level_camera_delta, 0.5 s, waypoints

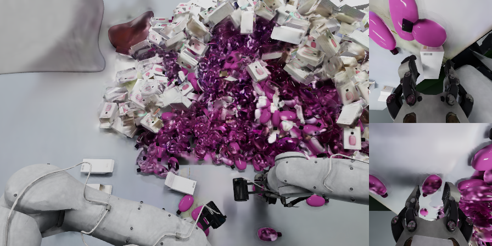R 273 787 119, 0 100 0, 0 0 100, 58. L 11 775 -38, 1 100 1, 60 0 -80, 66. Camera 805, 0 90 43, 100 0 0

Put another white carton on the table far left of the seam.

R500500500500500500502 L499511497499501500490
